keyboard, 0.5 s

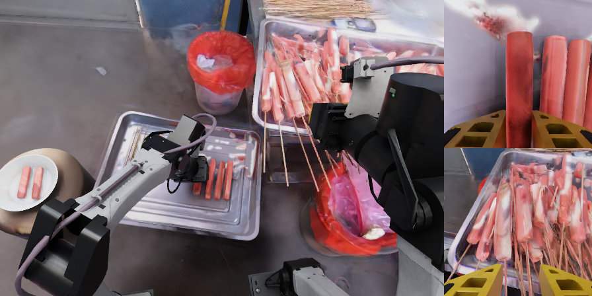R 206 360 281, -6 52 85, 100 0 7, 27. L -20 717 311, 30 93 20, 95 -29 -9, 16. Camera 996, 6 87 49, 100 -6 0

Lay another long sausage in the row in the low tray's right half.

L> a1 f3 x2
